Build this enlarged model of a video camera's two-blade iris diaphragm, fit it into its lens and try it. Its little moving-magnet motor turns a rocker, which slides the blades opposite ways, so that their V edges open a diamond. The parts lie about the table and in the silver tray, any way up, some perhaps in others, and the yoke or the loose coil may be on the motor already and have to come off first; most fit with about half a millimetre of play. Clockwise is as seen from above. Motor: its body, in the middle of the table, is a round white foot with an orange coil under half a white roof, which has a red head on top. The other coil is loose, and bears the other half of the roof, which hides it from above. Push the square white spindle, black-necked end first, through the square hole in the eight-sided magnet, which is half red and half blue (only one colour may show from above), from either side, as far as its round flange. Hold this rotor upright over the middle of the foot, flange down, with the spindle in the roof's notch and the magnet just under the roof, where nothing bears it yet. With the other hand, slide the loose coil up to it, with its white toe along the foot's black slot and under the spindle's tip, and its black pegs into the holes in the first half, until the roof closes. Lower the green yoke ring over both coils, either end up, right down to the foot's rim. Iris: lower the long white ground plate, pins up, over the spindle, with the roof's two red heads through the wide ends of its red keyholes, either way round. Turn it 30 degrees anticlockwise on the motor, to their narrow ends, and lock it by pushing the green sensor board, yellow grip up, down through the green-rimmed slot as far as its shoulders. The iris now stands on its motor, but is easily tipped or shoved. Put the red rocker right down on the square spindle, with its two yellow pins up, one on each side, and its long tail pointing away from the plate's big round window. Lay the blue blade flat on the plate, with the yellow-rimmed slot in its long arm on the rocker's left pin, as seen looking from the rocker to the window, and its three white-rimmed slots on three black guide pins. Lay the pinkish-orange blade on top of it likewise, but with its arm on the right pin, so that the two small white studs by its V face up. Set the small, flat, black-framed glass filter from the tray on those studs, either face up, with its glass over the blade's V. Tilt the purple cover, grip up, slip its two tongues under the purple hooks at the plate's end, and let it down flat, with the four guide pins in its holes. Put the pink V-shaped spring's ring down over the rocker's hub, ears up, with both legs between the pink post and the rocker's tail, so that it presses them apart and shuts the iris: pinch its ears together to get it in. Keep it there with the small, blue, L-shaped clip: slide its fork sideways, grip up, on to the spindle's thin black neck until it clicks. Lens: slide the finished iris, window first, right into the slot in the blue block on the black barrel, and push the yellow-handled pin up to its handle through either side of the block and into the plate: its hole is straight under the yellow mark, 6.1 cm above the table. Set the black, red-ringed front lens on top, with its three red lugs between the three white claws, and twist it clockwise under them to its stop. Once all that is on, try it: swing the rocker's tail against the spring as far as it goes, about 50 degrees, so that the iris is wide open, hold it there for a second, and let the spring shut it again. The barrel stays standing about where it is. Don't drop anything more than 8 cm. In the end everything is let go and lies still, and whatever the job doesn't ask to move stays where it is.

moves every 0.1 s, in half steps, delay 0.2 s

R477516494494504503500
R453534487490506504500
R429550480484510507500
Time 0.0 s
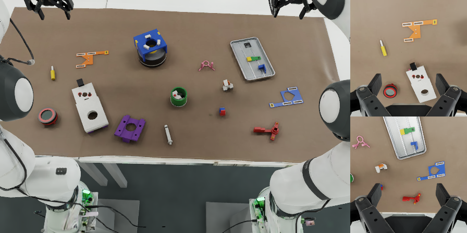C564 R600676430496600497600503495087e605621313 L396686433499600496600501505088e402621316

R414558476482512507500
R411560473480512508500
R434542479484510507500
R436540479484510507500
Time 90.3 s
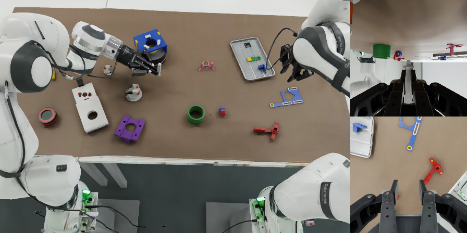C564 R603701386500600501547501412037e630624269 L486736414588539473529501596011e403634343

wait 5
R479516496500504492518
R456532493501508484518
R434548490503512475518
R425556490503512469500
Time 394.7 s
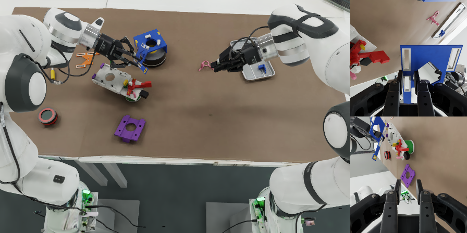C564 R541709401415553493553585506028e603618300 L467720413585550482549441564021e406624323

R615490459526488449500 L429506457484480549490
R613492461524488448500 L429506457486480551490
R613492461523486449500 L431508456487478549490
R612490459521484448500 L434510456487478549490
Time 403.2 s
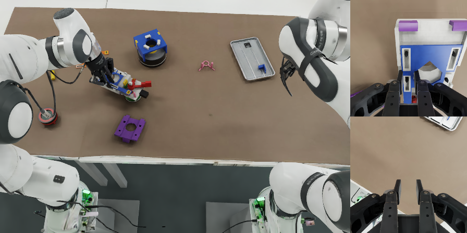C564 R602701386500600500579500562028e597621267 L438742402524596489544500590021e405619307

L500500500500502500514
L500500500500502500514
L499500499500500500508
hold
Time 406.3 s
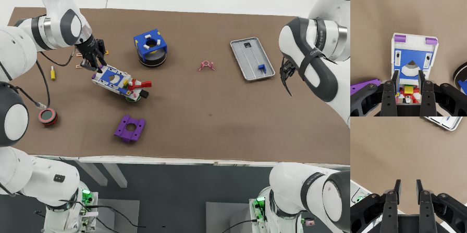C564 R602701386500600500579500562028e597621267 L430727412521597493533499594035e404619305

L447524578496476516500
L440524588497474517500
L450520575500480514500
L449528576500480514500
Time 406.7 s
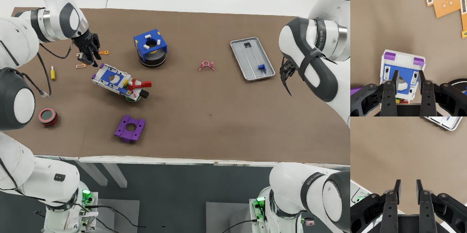C564 R602701386500600500579500562028e597621267 L423729421517598494523502597035e404620313

L447534580500476514500
L442538589501474516500
L452534573500478514500
L455544573501478513500
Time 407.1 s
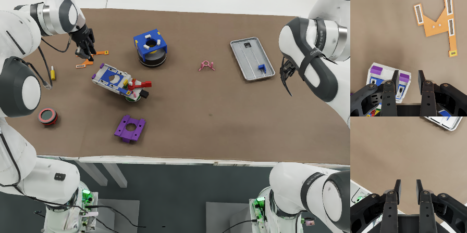C564 R602701386500600500579500562028e597621267 L417732430513599495513503599035e404623321

L455552573503476514500
L452558576503476514500
L460548562501480513500
L466550554501482513500
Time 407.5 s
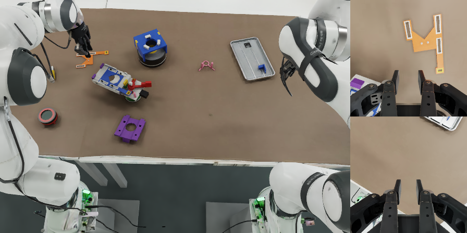C564 R602701386500600500579500562028e597621267 L411738439509600497502503600035e405626329

L472548545503484511500
L476546538503484511500
L479544532503486508500
L483534528503488508500
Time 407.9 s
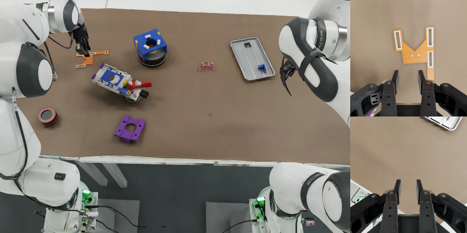C564 R602701386500600500579500562028e597621267 L407744444505600498494502600035e405629336

L486530525501490507500
L487526521501492507500
L489526520501494507500
L489528520501494507500
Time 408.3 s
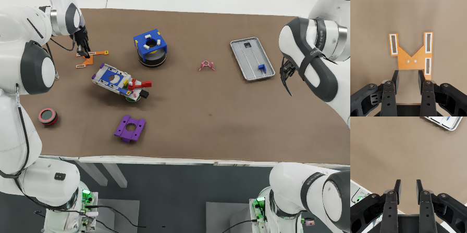C564 R602701386500600500579500562028e597621267 L406749446504600499490502599035e405631339

L490528518501494507500
L490530518501494507500
L490524518503494506500
L491518517503494506500
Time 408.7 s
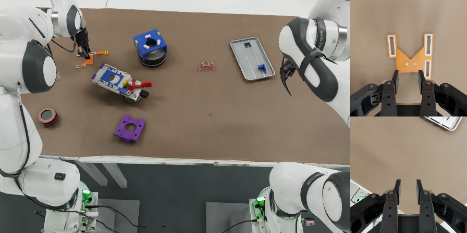C564 R602701386500600500579500562028e597621267 L405751447503600499489502599035e405632340

L493512516503496506500
L493510513503496506500
L493508513501496507500
L493508513500496506500
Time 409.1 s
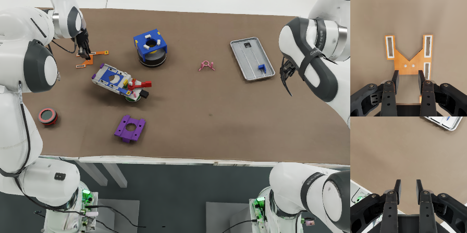C564 R602701386500600500579500562028e597621267 L405753447503600499488501599035e405633341

L496508510
L499508510
L501506507
L503502506
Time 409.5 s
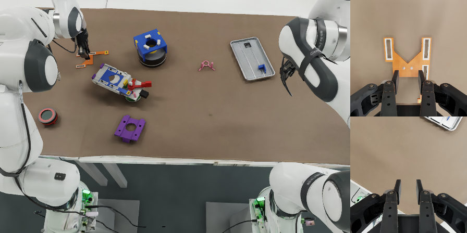C564 R602701386500600500579500562028e597621267 L404753448501600500486501599035e405633342

hold
hold
hold
L499498496
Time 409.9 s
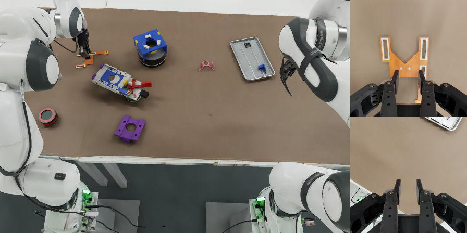C564 R602701386500600500579500562028e597621267 L404754449500600500486500599035e405634343

L499498496
L499498496
L499498496
L499498496
L499498496
L499498496
L499498496
L500498494
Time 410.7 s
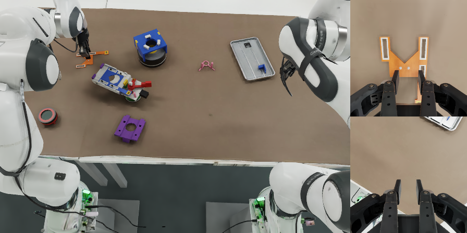C564 R602701386500600500579500562028e597621267 L404754449501600500486500599035e405634343

L501498496
L501498496
L500498497500500500540
L500498497500500500540
L500498497500500500540
L500498497500500500540
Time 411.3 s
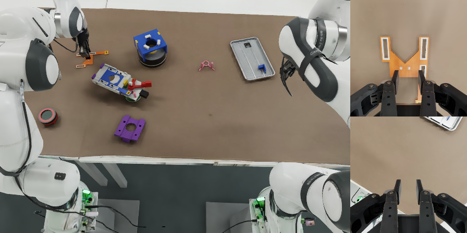C564 R602701386500600500579500562028e597621267 L404754449501600500486501599041e405634343

L500498497500500500529
L500498497500500500517
L500500497500500500505
hold
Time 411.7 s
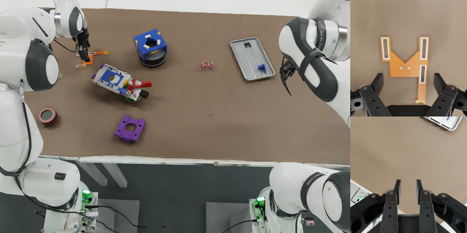C564 R602701386500600500579500562028e597621267 L404754449501600499486501599085e405634343

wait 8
L499512501
L499522501
L500524503
L499528507
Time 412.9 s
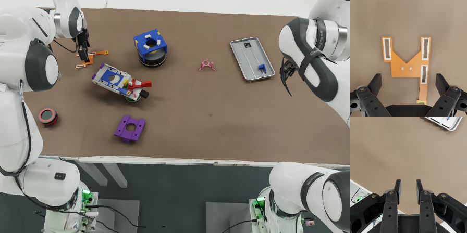C564 R602701386500600500579500562028e597621267 L404754448501600499486501599088e405634342

L500530511
L501532513
L500534514
L501534516
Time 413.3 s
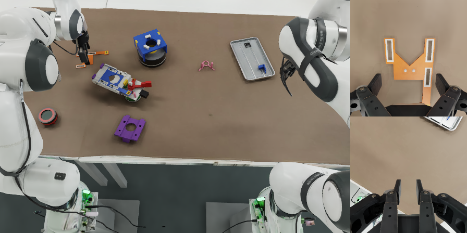C564 R602701386500600500579500562028e597621267 L404756447501600499486502599088e405634343

L501532516
L501526516
L501520516
L501516516
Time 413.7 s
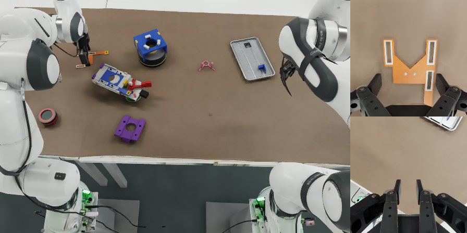C564 R602701386500600500579500562028e597621267 L404759447500600498486502599088e405635344

L503514517
L503514514
L503510511
L501506510
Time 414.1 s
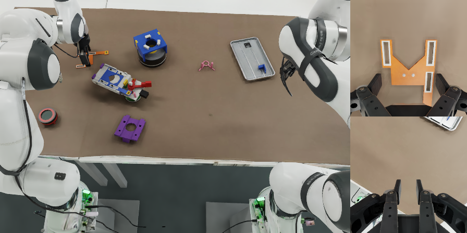C564 R602701386500600500579500562028e597621267 L404760447500600499486501599088e405635344

L500500508
L501496507
L501496504
hold
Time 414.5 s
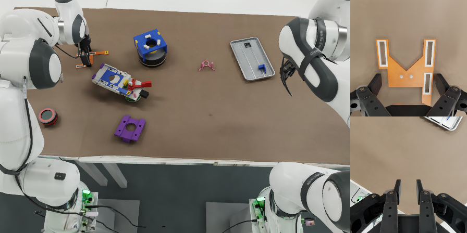C564 R602701386500600500579500562028e597621267 L404762449500600500486500599088e406636346

hold
hold
L501500496
L501500496
L501500496
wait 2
L501500499500500500460
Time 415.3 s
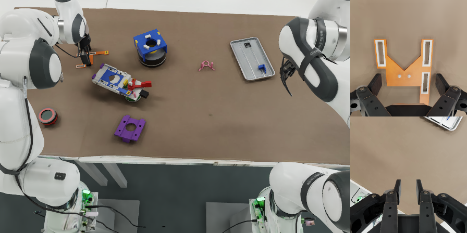C564 R602701386500600500579500562028e597621267 L404761449500600500486500599088e405636346

L501498499501500499460
L501498499501500499460
L501500499500500500460
L501502496500502500460
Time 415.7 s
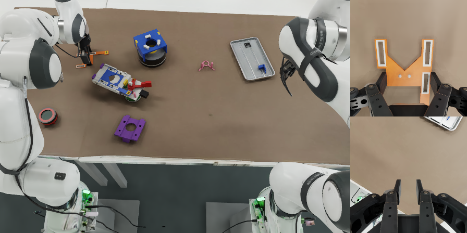C564 R602701386500600500579500562028e597621267 L404761449500600500486500599071e405636346

L501502496500502500460
L500502497500502500460
hold
hold
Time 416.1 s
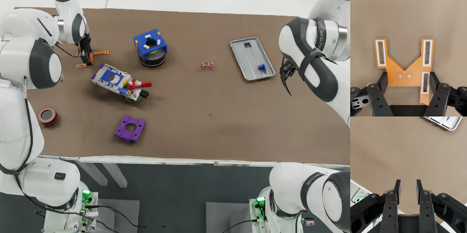C564 R602701386500600500579500562028e597621267 L404761449500600500486500599070e405636346

hold
hold
hold
hold
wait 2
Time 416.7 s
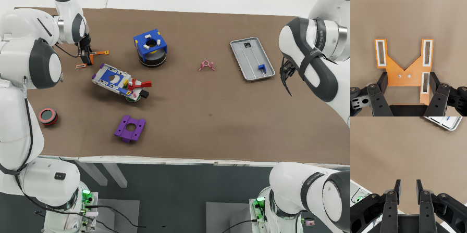C564 R602701386500600500579500562028e597621267 L404761449500600500487500599070e405636345

L500482497
L500464497
L507434490500506500490
L513408484500512500490
L534382463500524500490
L552372442501532501490
L571378418501536501490
L581390400501538504490
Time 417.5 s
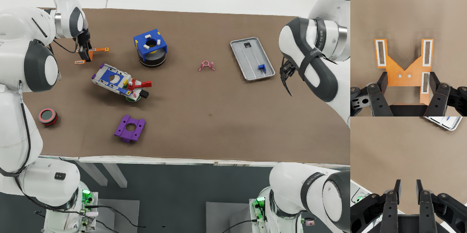C564 R602701386500600500579500562028e597621267 L407751447502600499494501600070e405632340

L574414398501536504490
L564432405503532506490
L551446415501528507490
L530462439501520507490
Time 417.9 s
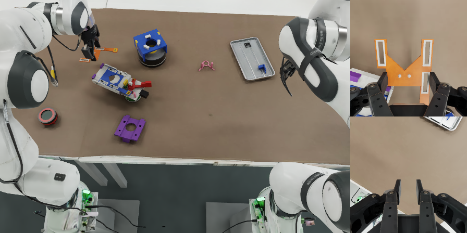C564 R602701386500600500579500562028e597621267 L421736435504600499513500599070e406625326

L530466442501520507490
L534466441501522507490
L544464434501524507490
L533468448504518507490
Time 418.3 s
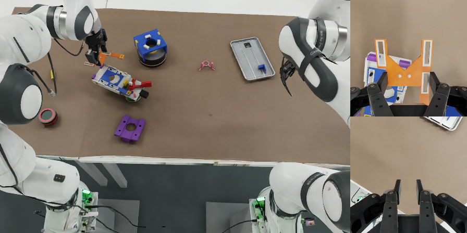C564 R602701386500600500579500562028e597621267 L428732426504600499524500597070e407621317

L537474444504518507490
L534482444504518507490
L528486452503516506490
L520502463503516506490
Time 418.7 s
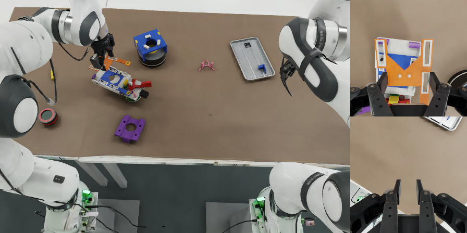C564 R602701386500600500579500562028e597621267 L436730418504600498534500594070e407620310

L510512476504514504490
L504516487504512504490
L501518496507508504490
L500516503507504504490
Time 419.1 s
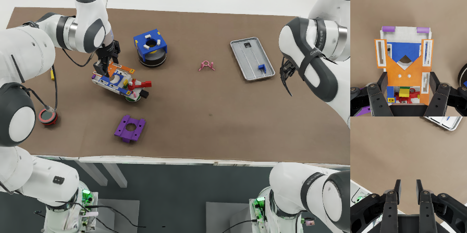C564 R602701386500600500579500562028e597621267 L440732411503600497541502591070e407619307

L501514507507502504490
L500512508506502503490
L500506511506502503490
L501508513504502504490
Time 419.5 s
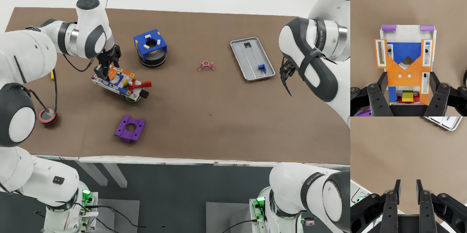C564 R602701386500600500579500562028e597621267 L440735410503600497543501590070e407619307

L503510514504502504490
L503514514504502504490
L503512514504502504490
L503506514504502504490
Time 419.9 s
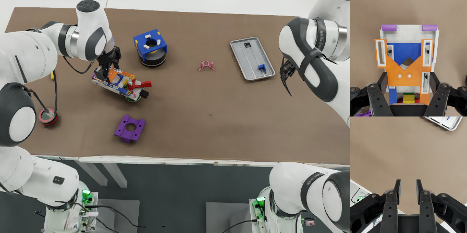C564 R602701386500600500579500562028e597621267 L440737409503600498543501590070e407619308

L501500516506502503490
L501496516506502503490
L503496514506500503490
L503496514504500504490
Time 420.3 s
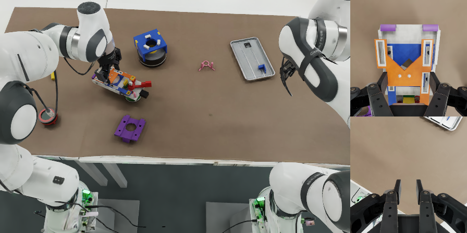C564 R602701386500600500579500562028e597621267 L440739409503600497543501590070e408620309

L501496513
L499496510
L500496508
L499498507
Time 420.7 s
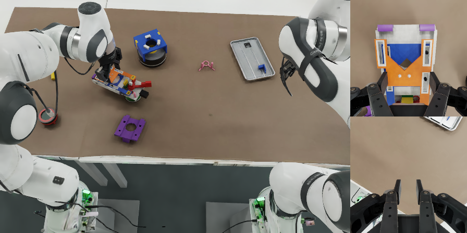C564 R602701386500600500579500562028e597621267 L440739410502600499545500589070e408620309

L500498506
L499500504
hold
hold
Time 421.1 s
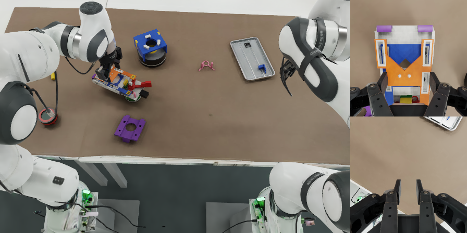C564 R602701386500600500579500562028e597621267 L440738411501600500544500590070e408620309

hold
hold
hold
hold
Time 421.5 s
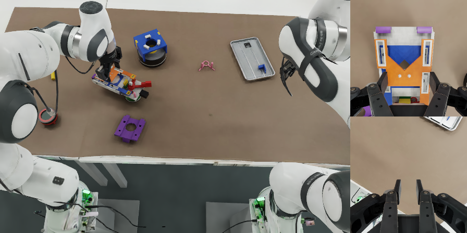C564 R602701386500600500579500562028e597621267 L440739411501600500543500590070e408620309

L500502497
L500504497
L500508497
L500512500
L500514500
L500514500
L501512501
L501512501
L501510501
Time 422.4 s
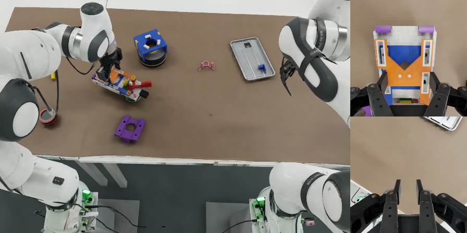C564 R602701386500600500579500562028e597621267 L440740411501600498544501590070e408620310

L501512501
L500512503
L500512500
L500510500
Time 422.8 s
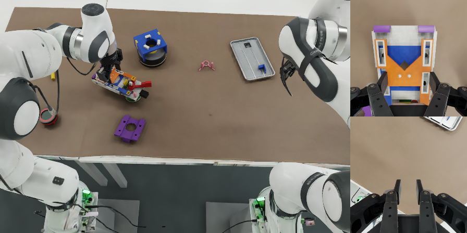C564 R602701386500600500579500562028e597621267 L440741411501600498544501590070e408620311

L500508500
L500506500
L500504500
L500504500
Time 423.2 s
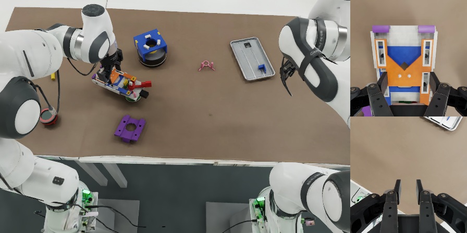C564 R602701386500600500579500562028e597621267 L440742411501600498544501590070e408620312

L500504500
L499504499
L500504497
L499502496
L499502496
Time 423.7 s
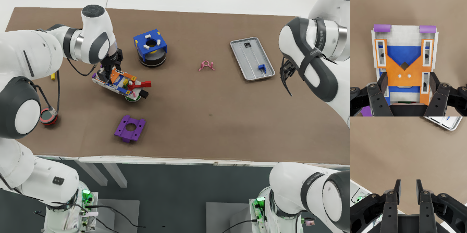C564 R602701386500600500579500562028e597621267 L440743412501600499544500590070e408620312

hold
hold
L501496499
L501496499
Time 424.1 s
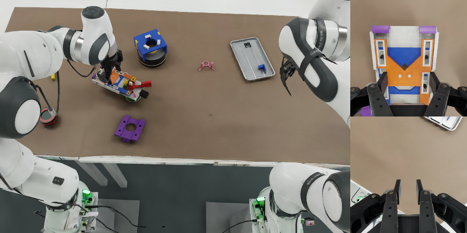C564 R602701386500600500579500562028e597621267 L440743411501600500544500590070e408620312

L501496499
L501496499
L501496499
L501496499500500500514
L501496499500500500514
L501496499500500500514
L501496499500500500510
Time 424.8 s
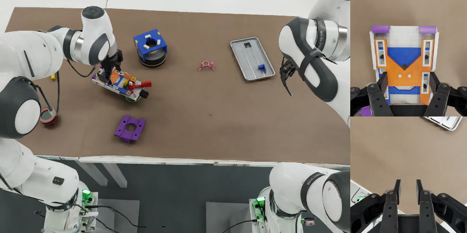C564 R602701386500600500579500562028e597621267 L440743411501600500543500590072e408620312

L499496499
hold
hold
hold
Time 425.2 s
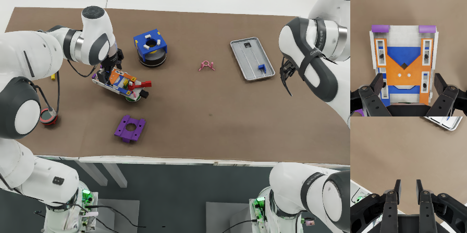C564 R602701386500600500579500562028e597621267 L440743412501600500544500590084e408620312

hold
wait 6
R497512525500504500515 L500492500
R494524548500508500515 L500484500
R491538574500510500514 L500472500
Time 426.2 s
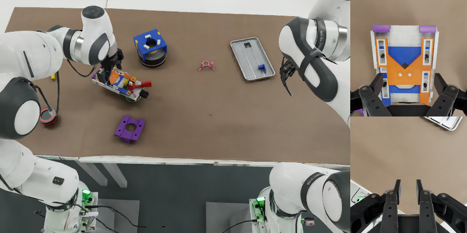C564 R602701386500600500579500562028e597621267 L440743411501600500544500590084e408620311

R491546590499514501500 L500462503
R491548602496514501500 L501454504
R497532582493512501500 L501464504
R500530585494512500500 L500466506
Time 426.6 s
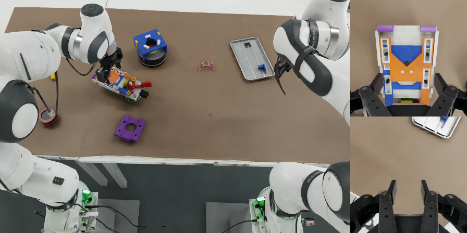C564 R601705394500600503581498559043e598620273 L440739411500600499544500590084e408620309

R503528591496512499500 L500466506
R503532599497514497500 L500460506
R504526581496510499500 L501468507
R504530586496510499500 L489462500500496497500
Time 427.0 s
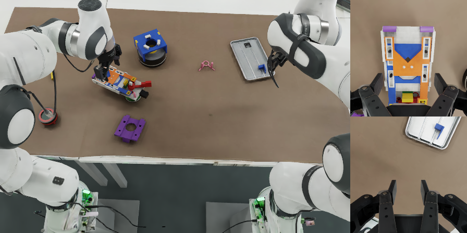C564 R599711405499600503584499555043e599618285 L440734410500600500543500590084e407619306

R504532592496512499500 L475458494500494497500
R503534602497514497500 L463452489499492499500
R503528585496512499500 L470460490500494497500
R504534589496512499500 L460460483500494497500
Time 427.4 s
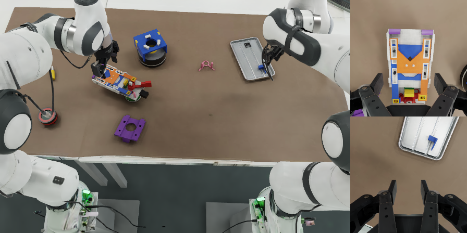C564 R597715415499600503586500551043e601618297 L437729410500600499542501591084e406619303

R504536595497512500500 L449462477500494497500
R504540603499514499500 L435462469500492497500
R504532586497512500500 L445472473500494497500
R504536589497512500500 L442472470501496499500
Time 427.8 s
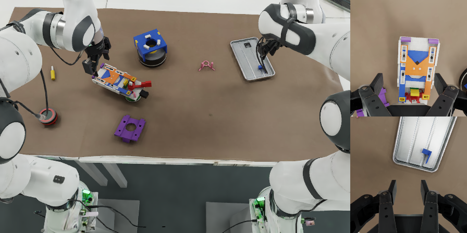C564 R596719425499600503588500547043e604619308 L431722407500600499538501593084e404618297

R504538595497512500500 L438470466501498499500
R501542603499514499500 L427468463501498499500
R501536586499510499500 L441476472
R500542588497510500500 L435474472503500500500
